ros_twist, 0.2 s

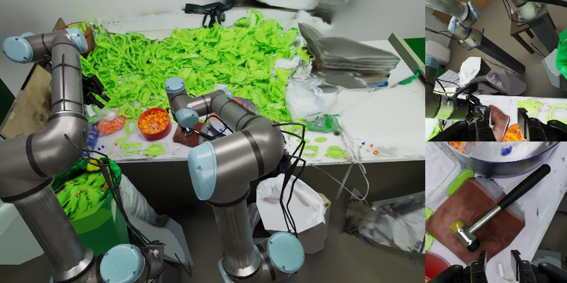R 568 74 95, 0 0 -100, -91 -42 0, 37. L 571 364 331, -36 -65 -67, -12 74 -66, 40. Camera -99 -35 1037, 54 -2 -84, -7 -100 -2

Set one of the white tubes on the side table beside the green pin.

right_twist: {linear: {x: -0.071, y: 0.104, z: -0.013}, angular: {x: -0.02, y: 0.02, z: 0.29}}
right_gripper: {position: 0.037}
left_twist: {linear: {x: 0.000, y: 0.000, z: 0.000}, angular: {x: 0.00, y: 0.00, z: 0.00}}
left_gripper: {position: 0.039}
